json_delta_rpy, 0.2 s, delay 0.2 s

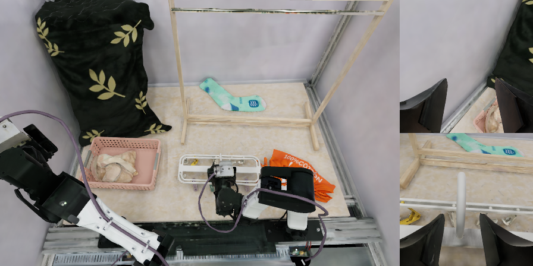R 230 -54 109, 100 -1 1, -1 -100 5, 47. L 150 471 428, 75 66 0, 66 -75 0, 62. Camera -184 18 932, 56 0 -83, -3 -100 -2

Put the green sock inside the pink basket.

{"right": {"position": {"x": 2.9, "y": -0.2, "z": 25.7}, "rotation": {"roll": -0.4, "pitch": 1.2, "yaw": 0.8}}}
